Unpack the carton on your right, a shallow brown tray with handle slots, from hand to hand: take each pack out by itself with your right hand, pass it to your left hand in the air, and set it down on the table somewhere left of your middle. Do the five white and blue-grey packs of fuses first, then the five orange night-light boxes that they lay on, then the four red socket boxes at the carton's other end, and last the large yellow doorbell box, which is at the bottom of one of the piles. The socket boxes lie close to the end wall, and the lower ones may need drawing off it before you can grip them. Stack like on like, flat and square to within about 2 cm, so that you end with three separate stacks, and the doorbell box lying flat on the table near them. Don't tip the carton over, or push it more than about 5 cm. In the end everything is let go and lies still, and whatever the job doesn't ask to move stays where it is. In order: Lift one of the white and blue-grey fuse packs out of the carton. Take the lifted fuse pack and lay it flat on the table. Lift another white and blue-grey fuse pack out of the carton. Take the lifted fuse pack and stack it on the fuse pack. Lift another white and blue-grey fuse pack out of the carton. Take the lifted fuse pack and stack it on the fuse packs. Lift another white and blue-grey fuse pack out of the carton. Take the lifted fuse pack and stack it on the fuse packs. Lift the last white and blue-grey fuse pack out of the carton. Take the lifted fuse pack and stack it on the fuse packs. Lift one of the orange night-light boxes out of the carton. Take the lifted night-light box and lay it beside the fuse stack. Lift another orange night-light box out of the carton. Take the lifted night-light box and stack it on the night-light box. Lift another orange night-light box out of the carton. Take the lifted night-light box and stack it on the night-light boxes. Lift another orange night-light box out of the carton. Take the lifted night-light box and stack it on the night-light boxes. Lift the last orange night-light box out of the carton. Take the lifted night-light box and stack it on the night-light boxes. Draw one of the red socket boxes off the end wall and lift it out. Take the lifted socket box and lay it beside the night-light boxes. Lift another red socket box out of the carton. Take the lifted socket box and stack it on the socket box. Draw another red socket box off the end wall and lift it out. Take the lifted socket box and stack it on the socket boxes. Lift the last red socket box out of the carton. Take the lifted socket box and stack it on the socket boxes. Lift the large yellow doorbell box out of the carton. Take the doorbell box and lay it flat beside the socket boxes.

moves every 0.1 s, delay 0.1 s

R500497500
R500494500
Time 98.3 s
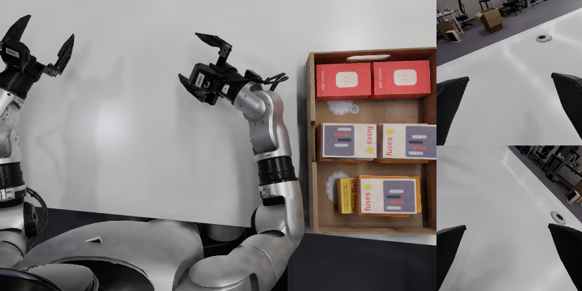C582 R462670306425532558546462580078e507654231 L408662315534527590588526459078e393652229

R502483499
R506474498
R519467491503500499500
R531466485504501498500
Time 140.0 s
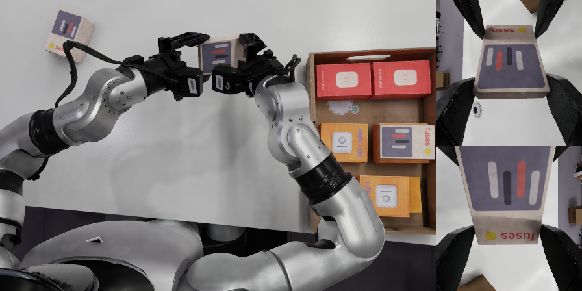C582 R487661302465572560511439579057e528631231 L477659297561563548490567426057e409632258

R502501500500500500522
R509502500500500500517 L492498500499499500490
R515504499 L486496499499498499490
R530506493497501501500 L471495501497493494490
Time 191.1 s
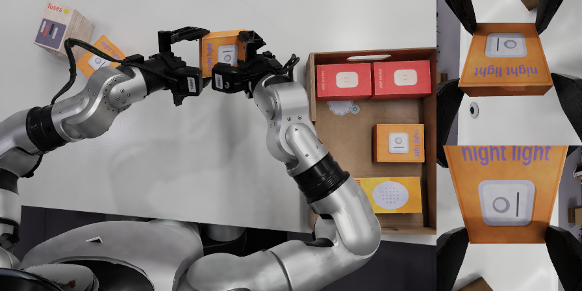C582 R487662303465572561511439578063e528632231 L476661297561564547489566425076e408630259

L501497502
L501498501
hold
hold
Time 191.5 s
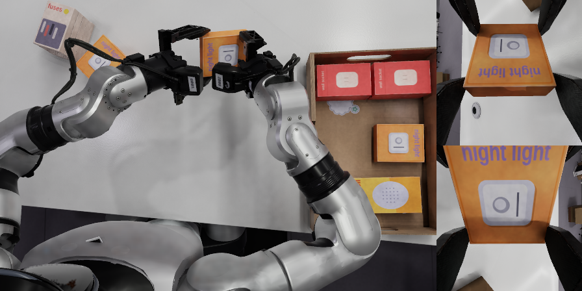C582 R487662303466572561511439578063e528632231 L476660298561563548489566426076e408630259

hold
hold
L500500500500500500473
L500500500500500500473
L500500500500500500484
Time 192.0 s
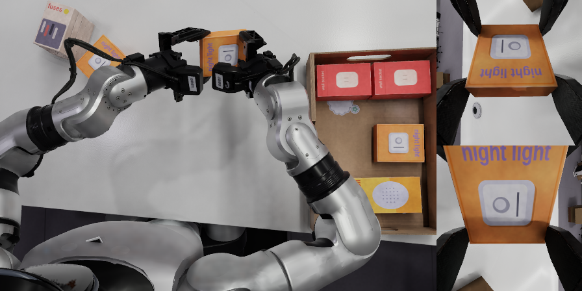C582 R487662303466572561511439578063e528632231 L477660298561563548489567426066e408630259

L500500500500500500485
L500500500500500500486
L500500500500500500486
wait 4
R501500500500500500515 L499500500
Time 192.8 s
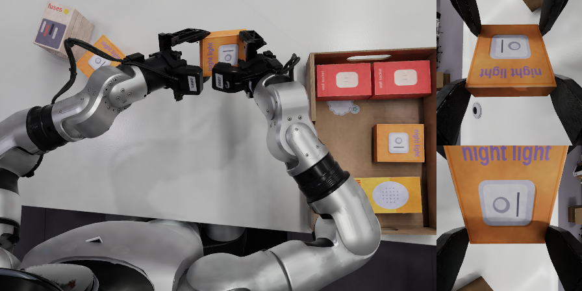C582 R487662303466572561511439578063e528632231 L477660298561563548489567426064e408630259

R501501500500500500515
R507502500500501501511 L492498499499499500490
R513505500499503503500 L485497498499498499490
R521504496499511512500 L470496498495493494490
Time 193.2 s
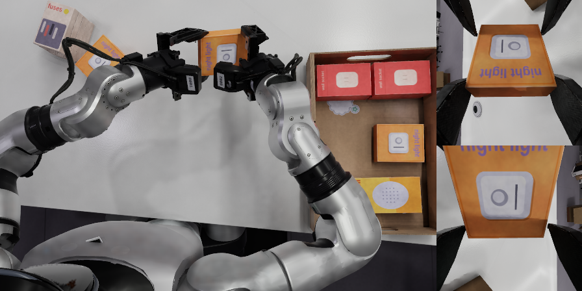C582 R489662303466571561512438578076e528632230 L475659298561563549490567426064e406630258

R525502493499518520500 L462498496490489489490
R530497487500528532500 L450497496485484482490
R532490485502535539500 L442495498483479478490
R535487483503540544500 L435493499482476476490
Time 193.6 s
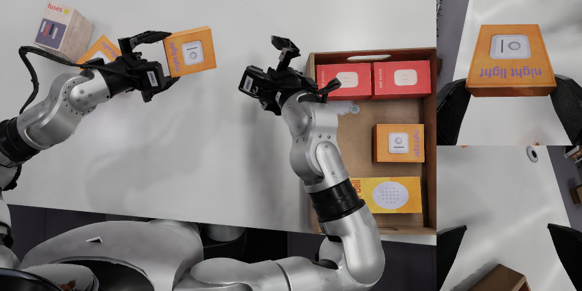C582 R498664300465563569546448572076e528635220 L459660298560562551511557418064e395634251

R537484484503542545500 L437491498483476474490
R539486482503543544500 L436496497483476474490
R539489479501543543500 L436501497483476474490
R539494477500546535500 L443506498485479478490
